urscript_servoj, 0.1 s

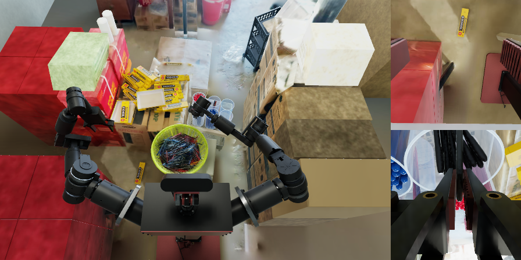R joints -33 88 60 -69 6 89 -106, 646 -66 178, 60 -9 -80, 31 94 12, 7. L joints 36 53 -90 -111 -79 142 -69, 379 471 356, 4 1 -100, 3 -100 -1, 86. Camera -197 -10 1442, 47 -2 -88, 0 -100 2
servoj([-0.5677, 1.5313, 1.0529, -1.2057, 0.1045, 1.5451, -1.8463]) # right
rq_move(234) # right
servoj([0.6198, 0.9184, -1.5770, -1.9375, -1.3716, 2.4860, -1.2092]) # left
rq_move(0) # left

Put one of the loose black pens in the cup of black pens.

servoj([-0.5813, 1.5409, 1.0471, -1.1826, 0.0961, 1.5160, -1.8395]) # right
rq_move(255) # right
